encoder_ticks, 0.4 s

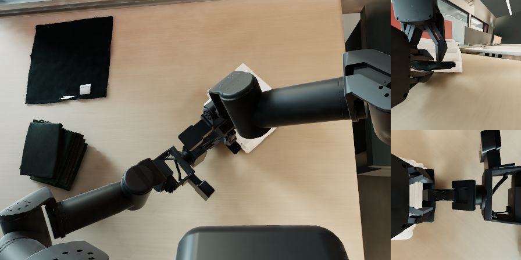R joints 101 -172 -67 -91 -18 37 49, 346 80 53, -10 12 -99, 75 66 0, 65. L joints -21 57 -79 -104 -49 12 14, 341 85 34, 62 -70 -36, -24 26 -93, 29. Camera 153 7 923, 22 16 -96, 2 -99 -16
3196,90,1281,1018,1849,2473,2610,65,1804,2696,1149,860,1487,2182,2212,29

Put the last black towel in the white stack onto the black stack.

3196,90,1281,1018,1849,2473,2610,66,1804,2695,1149,861,1485,2183,2217,0
